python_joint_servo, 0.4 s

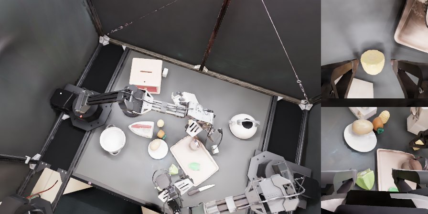R joints 38 32 -7 -46 81 82, -149 -30 99, 65 31 -69, 71 -59 40, 56. L joints 10 53 -41 5 88 29, 110 -48 22, 6 16 -99, -93 38 1, 56. Camera -175 27 1064, 29 10 -95, 34 -94 1
right.servo_j([0.663, 0.553, -0.124, -0.807, 1.419, 1.439])
right.gripper.move(0.056)
left.servo_j([0.177, 0.922, -0.721, 0.087, 1.529, 0.503])
left.gripper.move(0.056)

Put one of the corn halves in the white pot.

left.servo_j([0.179, 0.924, -0.728, 0.087, 1.534, 0.505])
left.gripper.move(0.024)
